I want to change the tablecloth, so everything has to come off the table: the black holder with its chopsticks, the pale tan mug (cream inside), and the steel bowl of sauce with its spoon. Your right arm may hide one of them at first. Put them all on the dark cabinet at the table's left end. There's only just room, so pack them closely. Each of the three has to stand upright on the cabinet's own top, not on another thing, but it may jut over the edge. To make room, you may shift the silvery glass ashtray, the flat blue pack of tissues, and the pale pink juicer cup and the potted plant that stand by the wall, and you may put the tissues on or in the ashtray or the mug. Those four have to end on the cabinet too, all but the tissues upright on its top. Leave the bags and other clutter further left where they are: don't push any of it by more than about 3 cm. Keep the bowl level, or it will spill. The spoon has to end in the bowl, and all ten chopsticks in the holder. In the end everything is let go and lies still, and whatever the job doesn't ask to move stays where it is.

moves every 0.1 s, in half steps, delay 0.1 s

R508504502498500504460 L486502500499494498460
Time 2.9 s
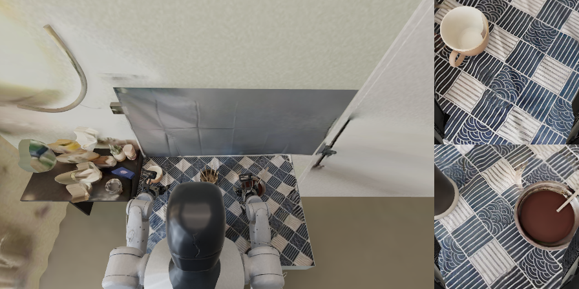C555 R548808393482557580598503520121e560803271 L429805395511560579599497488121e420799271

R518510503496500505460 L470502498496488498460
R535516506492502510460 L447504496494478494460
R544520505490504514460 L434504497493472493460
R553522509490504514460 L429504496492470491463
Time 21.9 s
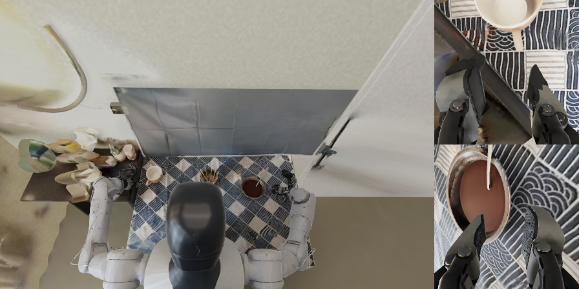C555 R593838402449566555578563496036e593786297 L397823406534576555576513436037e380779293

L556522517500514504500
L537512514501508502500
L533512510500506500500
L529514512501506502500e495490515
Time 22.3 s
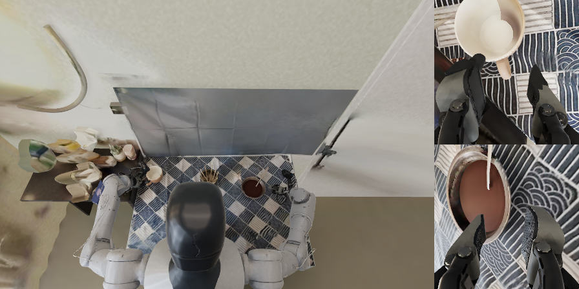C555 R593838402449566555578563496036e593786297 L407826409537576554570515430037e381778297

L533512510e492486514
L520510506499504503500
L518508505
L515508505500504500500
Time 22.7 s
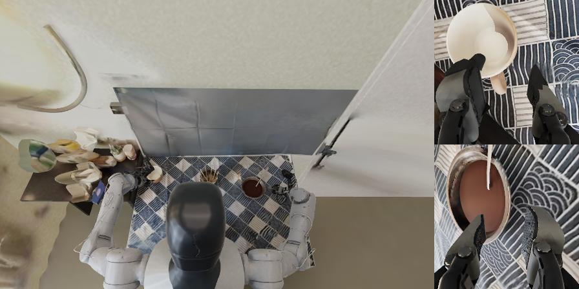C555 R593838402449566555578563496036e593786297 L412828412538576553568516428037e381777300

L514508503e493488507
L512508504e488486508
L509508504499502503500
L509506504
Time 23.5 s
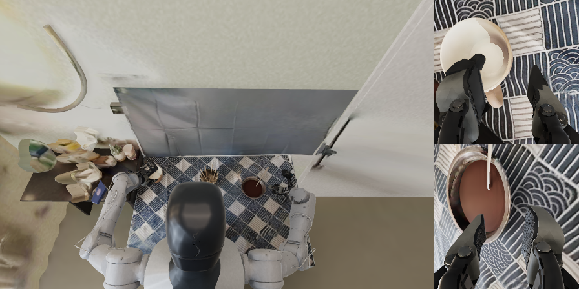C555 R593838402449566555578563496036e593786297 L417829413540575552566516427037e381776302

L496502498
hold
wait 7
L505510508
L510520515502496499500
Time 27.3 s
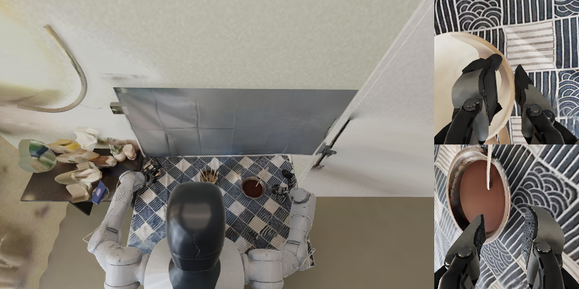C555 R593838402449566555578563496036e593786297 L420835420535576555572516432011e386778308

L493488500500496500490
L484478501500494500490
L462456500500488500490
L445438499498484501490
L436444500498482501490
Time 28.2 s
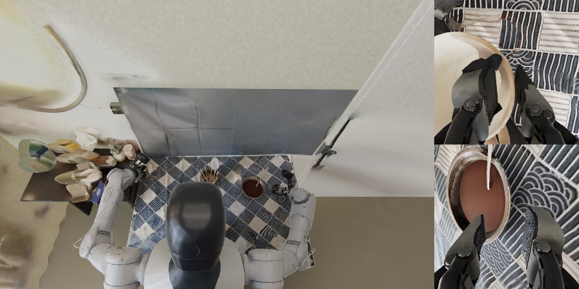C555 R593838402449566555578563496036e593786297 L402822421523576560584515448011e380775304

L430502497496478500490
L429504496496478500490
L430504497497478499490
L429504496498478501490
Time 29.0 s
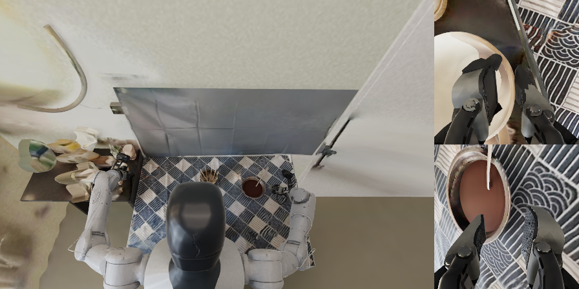C555 R593838402449566555578563496036e593786297 L375822420506578562595514473011e377772302

L430500497500490500490e500496507
L445514499500492500490
L461524501
L480528498
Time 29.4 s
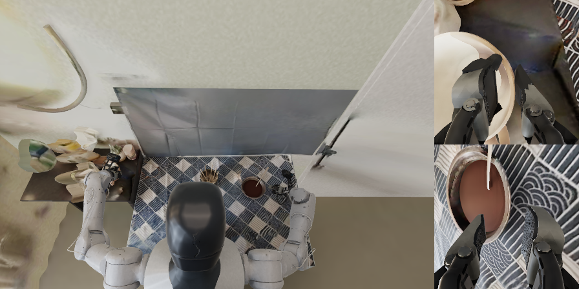C555 R593838402449566555578563496036e593786297 L362824420502578563597514479011e377771303

L496526498
L502516499497500499518
L502508499497500499518
L502490499498500501514
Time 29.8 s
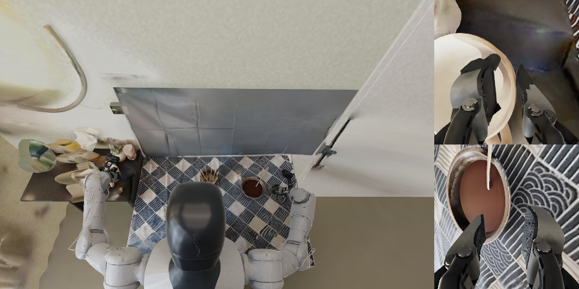C555 R593838402449566555578563496036e593786297 L361827420502578562597514479019e377771304

L504484495
L514454484
L521436470
L531432459500500500540
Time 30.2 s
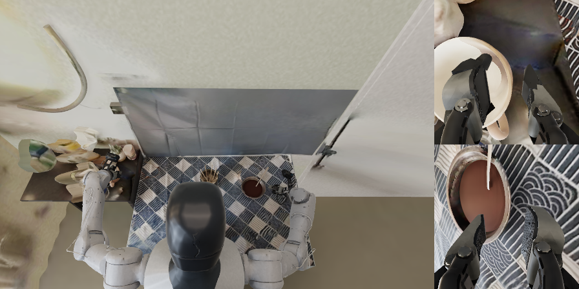C555 R593838402449566555578563496036e593786297 L363819419502578562597513479027e376771302

L536440449498500501540
L528462458498500501540
L516478473498502501540
L506498484498500501540
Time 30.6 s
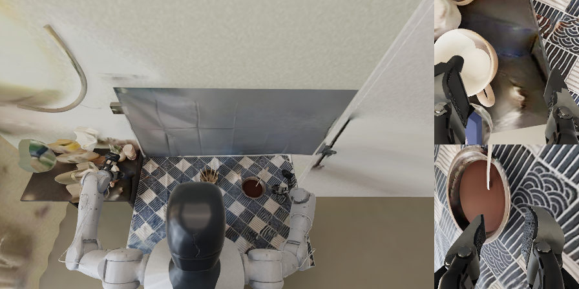C555 R593838402449566555578563496036e593786297 L369807412502578563597514479079e372770294

L500504493498500501534
L498508494497500499519
L497506495497500499507
L497506495
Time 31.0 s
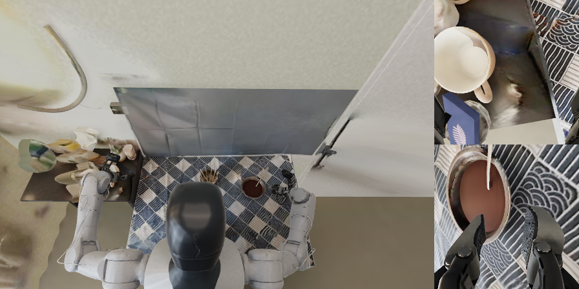C555 R593838402449566555578563496036e593786297 L370807411503578563597513479120e372770293

L498508497
L499506498
L501504497
hold
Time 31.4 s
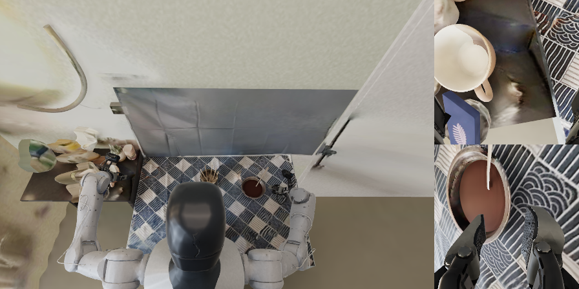C555 R593838402449566555578563496036e593786297 L370807410502578562597513479120e372770293

hold
L508506502e502502499
L533524507504504500500e508510497
L569544515508508497500e515520493
L607568512508512495500e521530492
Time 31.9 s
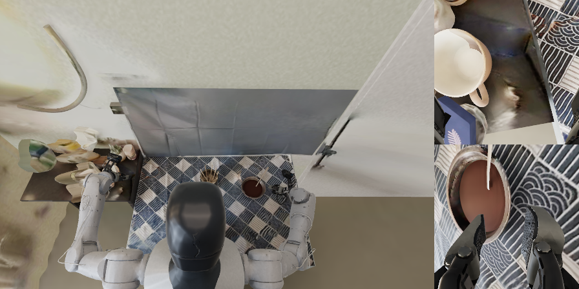C555 R593838402449566555578563496036e593786297 L374810412503577564597514478120e373771292

L640578511515516493500e527536487
L669582501518520491500e531542482
L695580485520524487500e537544479
L714566471524526482500e542544476
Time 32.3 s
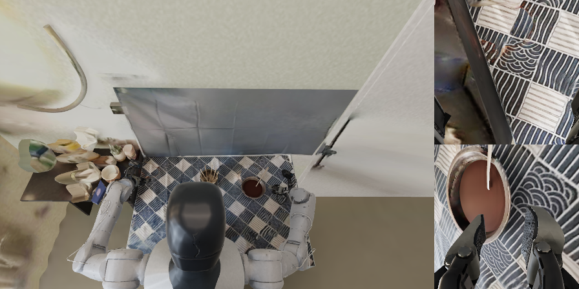C555 R593838402449566555578563496036e593786297 L403824414515568572594512469120e378778290

L725548454527526478500e542542473
L725524440527524476500e544540472
L717500428528524473500e546536471
L700480420527522471500e541532471
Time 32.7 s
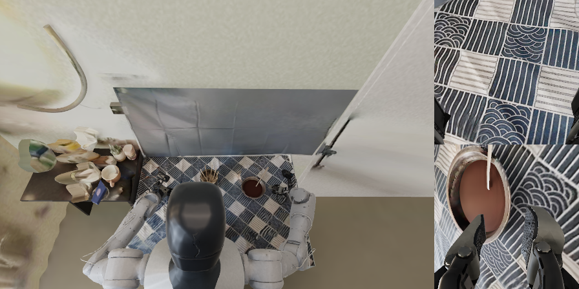C555 R593838402449566555578563496036e593786297 L447830405537547580589506455120e386786284

L670466420523518473500e538526474
L639460428520514475500e533520477
L601462443516510480500e524514482
L559476462510506489500e514508489
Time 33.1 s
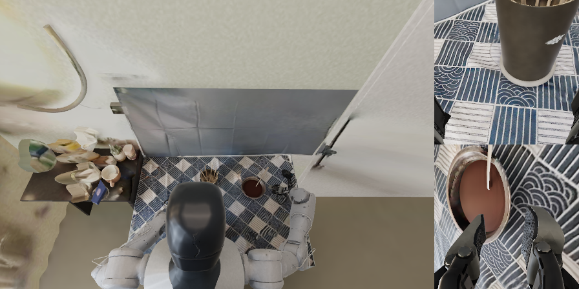C555 R593838402449566555578563496036e593786297 L479823391553525581584499446120e393791280

L522490486504502495500e507504496
L505496497
L500498500
hold
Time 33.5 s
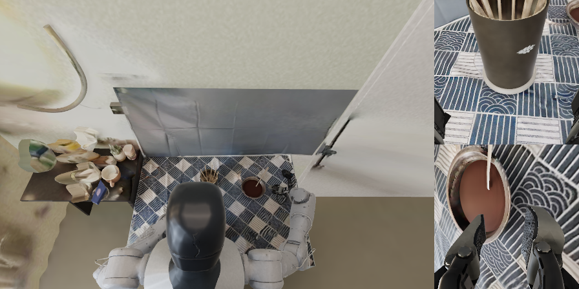C555 R593838402449566555578563496036e593786297 L484820387555521581583498444120e395792279

hold
R497504502 L506502510
R495506503 L515504519
R488514508 L525506536
R483520511 L533510545
R477524512 L535510551
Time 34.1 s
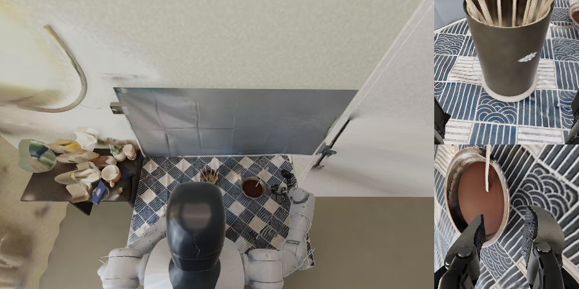C555 R592840403449566555578563496036e593787298 L487822392555521581583498444120e399793282

R477526512 L537510550
R475526513 L535510551
R474528512 L537512550
R477526508 L534510550
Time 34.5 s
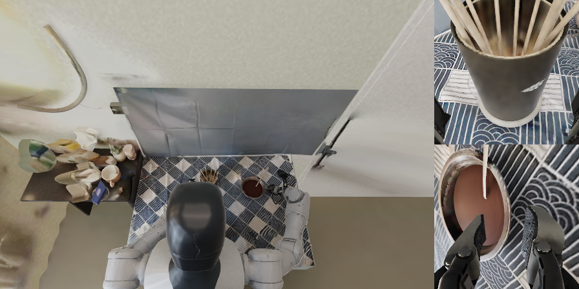C555 R588845405449566555578563496036e590788300 L494824402555521581583498444120e407795291

R477526505 L533508545
R481522503 L524506534
R481518500 L518504524
R487514501 L508502512500500500460
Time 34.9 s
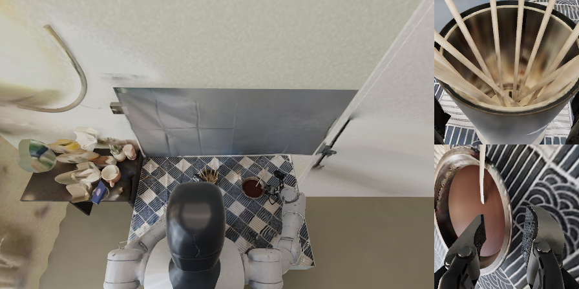C555 R584850406449566555578563496036e588789301 L499826410555521581583498444120e414795298

R490512499 L505500504500500500460
R494506499500498500465 L501500502500500500460
R496502500501498502465 L501500502500500500460
R498502501500500500478 L501492502500500500460
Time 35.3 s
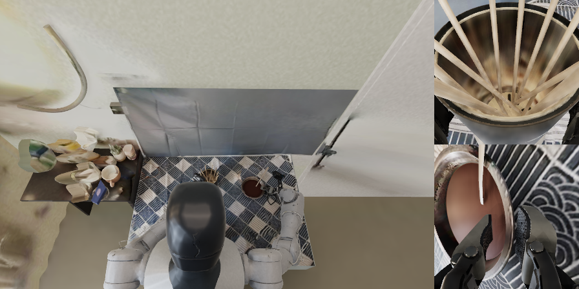C555 R583851406449566555578563497015e587789301 L500826411555521581583498444113e415795299

R498500501500500500494 L500486500
R497492502500500500494 L500472500
R498488501500500500494 L499462503
R498484501 L500460504
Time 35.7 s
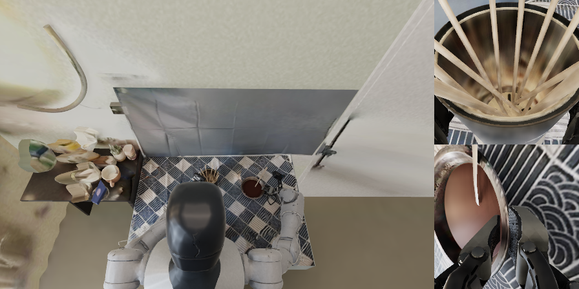C555 R583851406449566554578563496007e587789301 L500824411555522581583498444113e415795299

R501484502 L499466506
R502488503 L498476504
R502478503 L498474504
R501466502 L499468506
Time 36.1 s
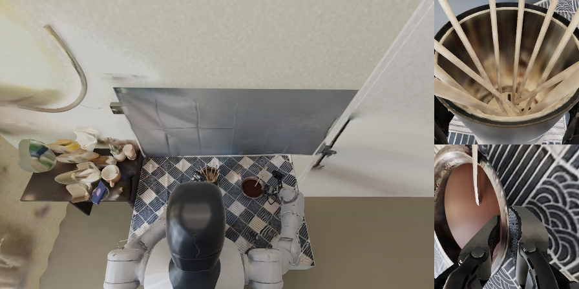C555 R582849406449567554578563496007e588789301 L501820411555522581583498444113e414795299

R502472503 L499472506
R502488503 L499482506
R501496502 L498490504
R501496502 L498490504
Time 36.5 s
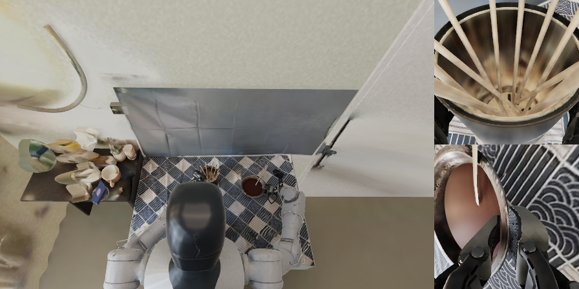C555 R583846406449566554578563497007e588789300 L501818411555522581583498444113e413795299

R501496502 L498490504
R501496502 L498490504
R501496502 L499492503
L499494503
L499496503
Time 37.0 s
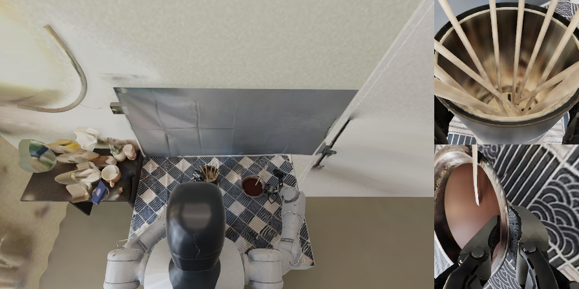C555 R583846406449566555578563496007e588789300 L500817411555521581583498444113e413795299

hold
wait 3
R489500502 L489496502
R481500503 L479492504500496500490
R461500506500502500494 L458486508501492502490
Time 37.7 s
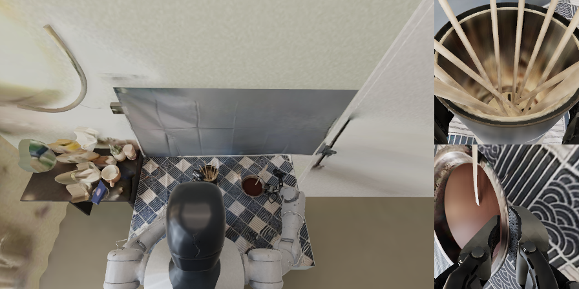C555 R582845407449566555577563496007e588789299 L499816412554521581583498445113e412795299

R448502507 L443482508498490501490
R433504507 L431480511498490501490
R433504507501502502494 L434478511500490500490
R432502508 L434480511500490500490
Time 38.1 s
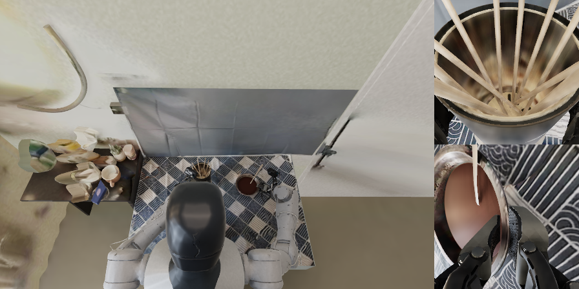C555 R572845408450566556577563494007e585792298 L488811414549521585587498450113e407794297

R432502508 L433480510500490500490
R432502508500502500494 L431480511500488500490
R432502508 L431482511498488501490
R429502507 L433486510498490501490
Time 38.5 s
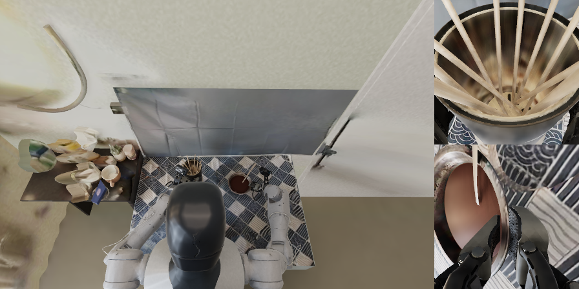C555 R560845410451566557577563492007e580795298 L474807416542521588590498457113e401792294

R430500509500502500494 L429486512500488500490
R431498511 L429490512500488500490
R430498509 L431492511500490500490
R431500511502502499494 L428496510499490503490
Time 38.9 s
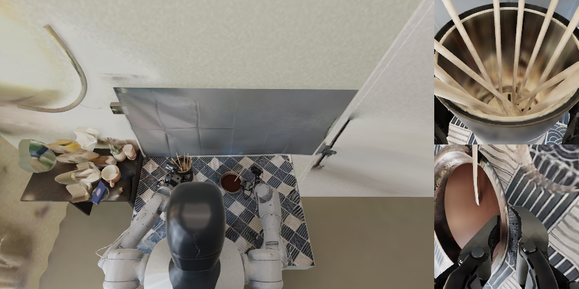C555 R548845412452566558577563491007e574797298 L460804419535521591593497464113e396791292

R431498511 L427496511499488503490
R427496508501500502494 L429498512500488500490
R431498511 L429500512500488500490
R431496511501502502494e456508509 L427504511498488501490
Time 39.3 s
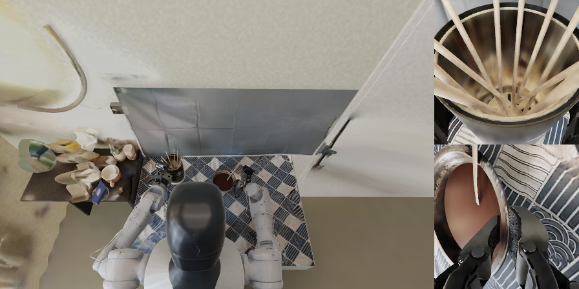C555 R535846413454566559577563489007e568799299 L446802422528520594596498472113e392789290

R431498511e453508508 L425506512498488501490
R428496510501502502494 L425506512500488500490
R431498511 L427504511500488500490
R430498509500502500494 L427504511498488501490
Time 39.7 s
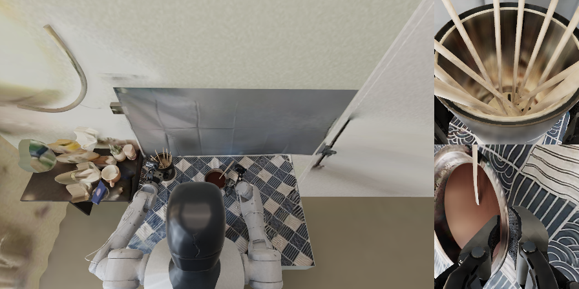C555 R523845415455566560576563488007e560800301 L431803424520520596598497480113e389787289

R430498509 L427504511498490501490
R428498510503500501494 L425504512498490501490
R430498509503502501494 L425504512499488503490
R429500507 L425504512501488502490
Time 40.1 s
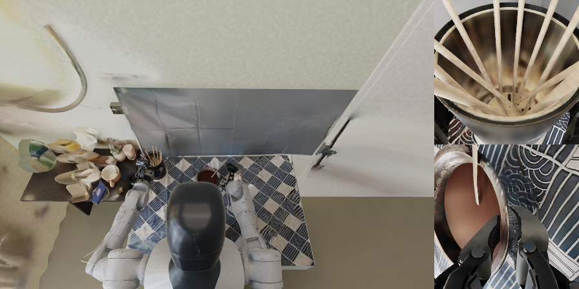C555 R511845417456566561576563486007e553800303 L417803427513521597599498487113e387786288

R427498508500500500494 L427502511500488500490
R430498509500502500494 L425502512500488500490
R431496511 L426500514500488500490
R430496509 L426502514498488501490
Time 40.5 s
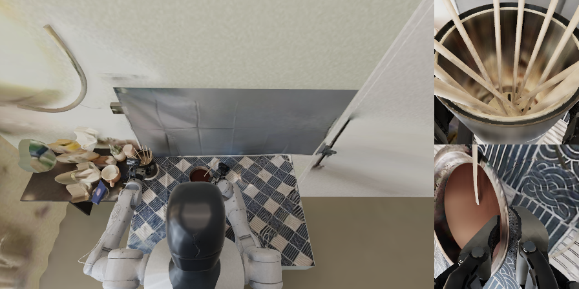C555 R498846419458566562576563484007e545799306 L403803430505521598600497495113e385784289

R430496509500502500494 L426500514500488500490
R430496509 L425500512500488500490
R427496508 L427500511501488502490
R454496506 L453498508501494502490
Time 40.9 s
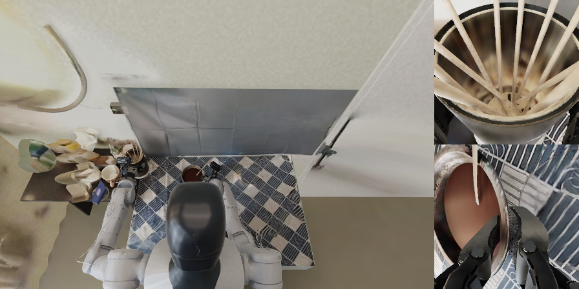C555 R486846421459566563575563482007e538796309 L388804432497521598600497504113e384783290

R463500505502500499494 L461500506498494501490
R465504505 L459502507498494501490
R459504502500500500494 L455502507500492500490
R471500502 L467500504
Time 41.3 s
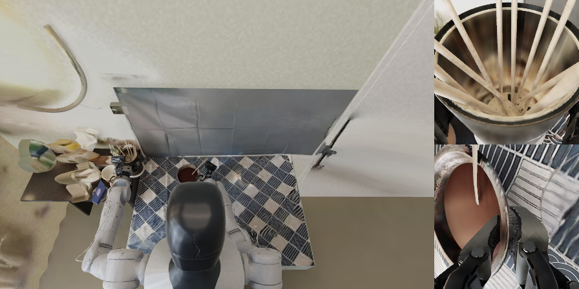C555 R479847422460566563575563482007e533794311 L380804434493521597600498508113e383782292

R481506503 L479508504
R486512504 L485514502
R487512501 L487516501498498501490
R488508500e506496510 L491516501
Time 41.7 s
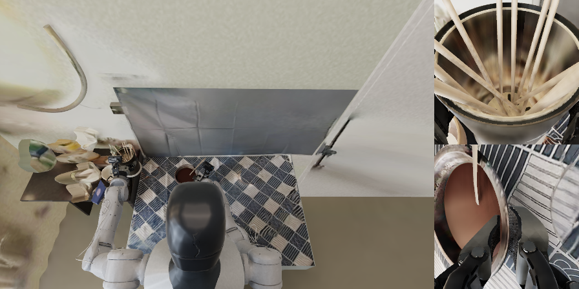C555 R476849422460566563575563482007e531793313 L375805434491521597599498510113e383782293

R489506502e511498510 L494512502
R497508502 L498514501
R498510501 L500516500
R496508500 L502518499
